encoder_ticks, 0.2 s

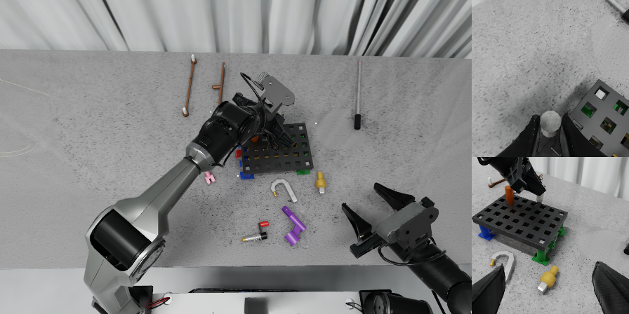R joints -13 31 -29 55 47 -71, 207 -195 162, 81 46 -38, 53 -84 10, 68. L joints -38 111 -99 -6 41 7, 422 -38 100, 53 -46 -71, -68 -73 -3, 16. Camera 61 52 740, 37 0 -93, 2 -100 0
1904,2405,1721,2679,2578,1244,68,1611,3314,922,1983,2519,2129,16

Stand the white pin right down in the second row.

1904,2405,1721,2679,2578,1244,68,1599,3293,918,1950,2482,2133,0
